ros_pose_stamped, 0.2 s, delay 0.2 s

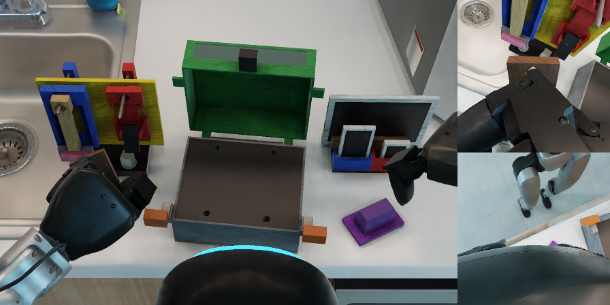R 260 -199 150, -25 20 -95, 39 92 10, 54, tips -43 49 123, -43 112 117, -61 44 48. L 297 170 98, 58 4 -81, 36 -91 22, 42, tips 40 61 123, 43 111 118, 60 45 48. Camera -114 -2 757, 59 3 -81, 4 -100 -2
right_pose: {position: {x: 0.2599, y: -0.1991, z: 0.1497}, orientation: {x: -0.188, y: -0.969, z: -0.078, w: 0.142}}
right_gripper: {position: 0.0542}
right_thumb: {thumb_x: -0.0435, thumb_y: 0.0490, thumb_z: 0.1226}
right_index: {index_x: -0.0425, index_y: 0.1115, index_z: 0.1173}
right_middle: {middle_x: -0.0608, middle_y: 0.0444, middle_z: 0.0485}
left_pose: {position: {x: 0.2971, y: 0.1704, z: 0.0984}, orientation: {x: 0.929, y: 0.209, z: 0.301, w: 0.049}}
left_gripper: {position: 0.0423}
left_thumb: {thumb_x: 0.0405, thumb_y: 0.0608, thumb_z: 0.1235}
left_index: {index_x: 0.0428, index_y: 0.1105, index_z: 0.1179}
left_middle: {middle_x: 0.0604, middle_y: 0.0448, middle_z: 0.0475}

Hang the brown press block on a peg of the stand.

right_pose: {position: {x: 0.2601, y: -0.1989, z: 0.1498}, orientation: {x: -0.188, y: -0.969, z: -0.079, w: 0.141}}
right_gripper: {position: 0.0596}
right_thumb: {thumb_x: -0.0435, thumb_y: 0.0491, thumb_z: 0.1226}
right_index: {index_x: -0.0424, index_y: 0.1112, index_z: 0.1173}
left_pose: {position: {x: 0.3093, y: 0.1647, z: 0.1103}, orientation: {x: 0.888, y: 0.119, z: 0.442, w: 0.035}}
left_gripper: {position: 0.0280}
left_index: {index_x: 0.0429, index_y: 0.1110, index_z: 0.1180}
